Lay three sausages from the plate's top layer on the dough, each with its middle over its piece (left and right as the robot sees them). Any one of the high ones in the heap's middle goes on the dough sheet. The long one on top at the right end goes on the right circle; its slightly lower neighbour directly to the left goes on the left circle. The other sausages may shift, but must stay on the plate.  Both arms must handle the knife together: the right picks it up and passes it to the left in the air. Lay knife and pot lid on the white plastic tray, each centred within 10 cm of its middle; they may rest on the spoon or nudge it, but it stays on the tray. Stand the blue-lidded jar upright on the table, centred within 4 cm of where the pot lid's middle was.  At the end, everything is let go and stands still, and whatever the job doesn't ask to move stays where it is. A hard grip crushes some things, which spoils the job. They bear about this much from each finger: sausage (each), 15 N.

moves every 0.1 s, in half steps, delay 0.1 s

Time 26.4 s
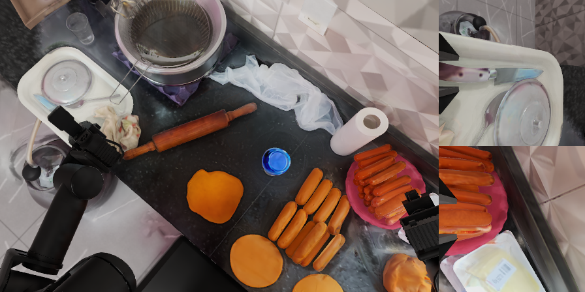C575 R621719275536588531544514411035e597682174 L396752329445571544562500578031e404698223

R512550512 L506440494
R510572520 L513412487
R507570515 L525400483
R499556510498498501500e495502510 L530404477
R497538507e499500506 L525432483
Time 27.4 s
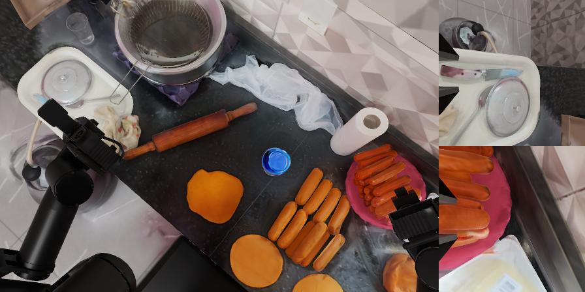C575 R624738279536588532544514411035e595683177 L403727324445571545563500578031e402696220

R497504499498500501495
R496504500498500501495
R497502502500500500494
R497502502500500500494
R498502501500500500494 Le496496500
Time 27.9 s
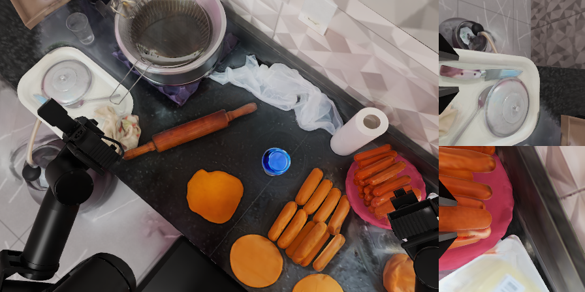C575 R623739279536588531544513411029e594684177 L403727324445571544563500578031e404698220

R498502501500500500494 Le493494500
R497502499500500500494 Le493494500
R497500499500500500494 Le493494500
R497500499500500500495 Le493494500
R498500501500498500495 Le493494500
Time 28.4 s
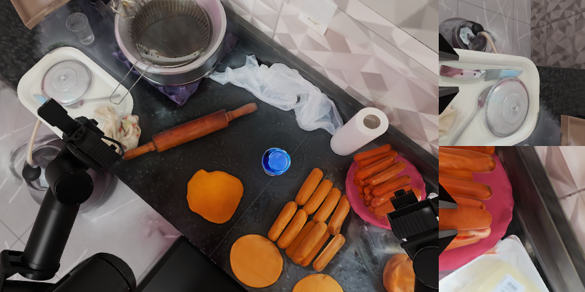C575 R623739279536588531544513411023e594684177 L403727324445571544563500578031e404698220

R499488498500498500507 Le493494500
R501474497 Le493494500
R507444493
R514420489
R516428495 Le493494500
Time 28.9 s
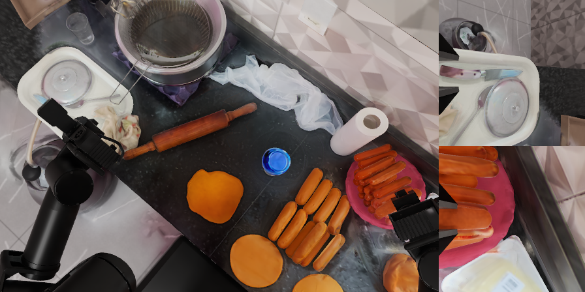C575 R622733278535589531545513412023e595683176 L403727324445571544563500578031e404698220

R514448496 Le491494501
R510474496
R508486498
R506494499 Le491494501
R506496499 Le491494501
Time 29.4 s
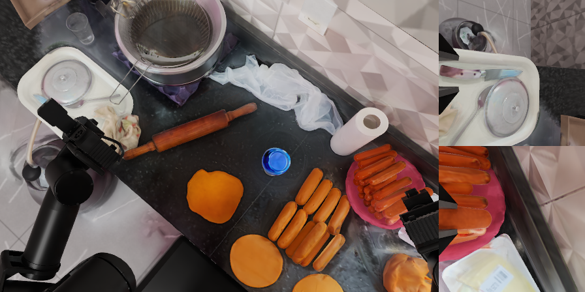C575 R623725277535588532545514412023e597680175 L403727324445570544562500578031e404698220

R508496498
R508496498
R506496499 Le491494501
Le491494501
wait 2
Le491494501
R491502489
R482502478500496500500
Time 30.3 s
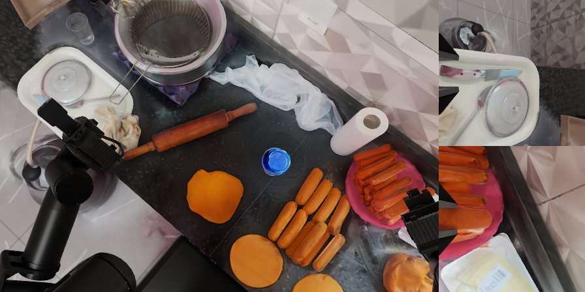C575 R624724277536588531545513412023e598680174 L403727324445570544563500578031e404698220

R456506452499490503500
R441508431499486503500
R420512408498482501500
R406514393498478501500
R399516386498476501500e507488378
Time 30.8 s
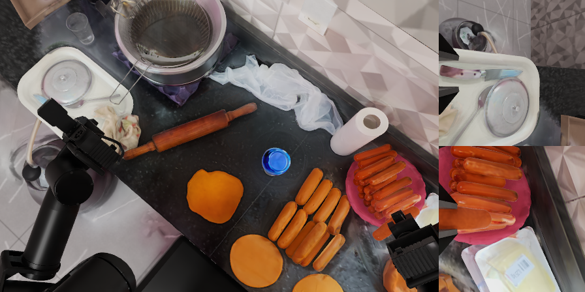C575 R611724262532588535554513417023e599683158 L403727324445571544563500578031e404698220

R401516385498478501500e507474381
R400516383498476501500
R397516385498476501500
R401520385497478502500
R398528384498478504500
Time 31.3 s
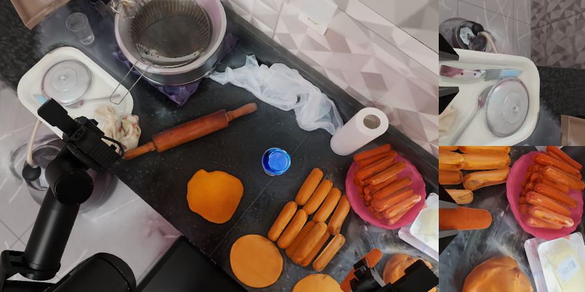C575 R587726234524588541570514430023e599676131 L403727324445571544563500578031e404698220

R415554400497480502500
R423578413495484503500
R447596441495490503500
R465606463496494505500
R483582484
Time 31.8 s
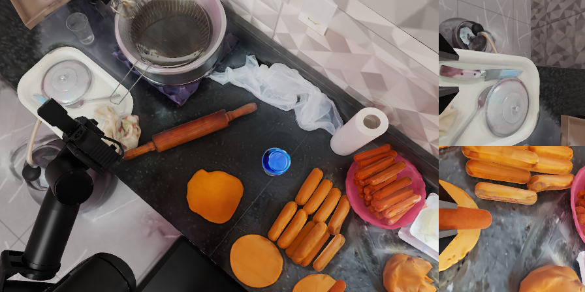C575 R571742216518588543579513440023e596669116 L403727324445571544563500578031e404698220

R488554491e476532496
R493522500e483522496
R493510500
R496502500500500500515
R496500500500500500515
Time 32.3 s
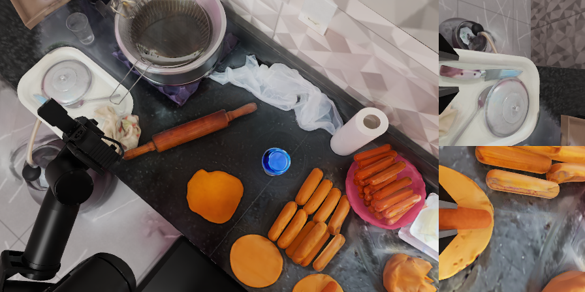C575 R570751214517589542579513440025e592674115 L403727324445571544563500578031e404698220

R494500501501500502511
R494500501
R496500500
hold
hold
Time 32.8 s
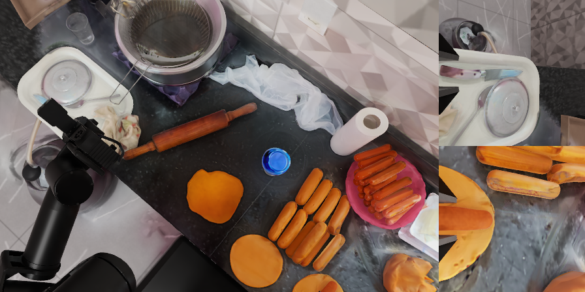C575 R569752214517589543579514440037e592674115 L403727324445571544563500578031e404698220

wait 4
R500486500
R500470500
R507454503
R510444508
R511456510
R510470508
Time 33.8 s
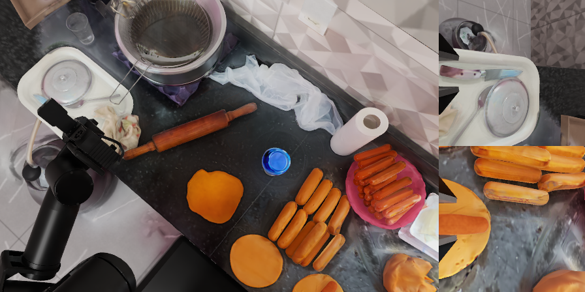C575 R569743215516589543579514440037e594672116 L403727324445571544563500578031e404698220

R517456516499502498500
R524434528
R550420566500508493495
R566420593499514491495
R578440623501518490494
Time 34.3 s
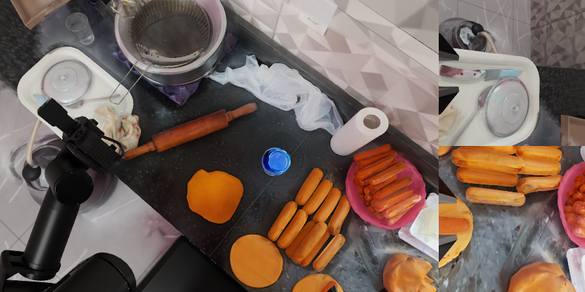C575 R575730222519590539576511436035e597673123 L403727324445571544563500578031e404698220

R585464631499522491494
R582480633498522492495
R583484632495522491500
R582486630495524491500
R586484628495524491500
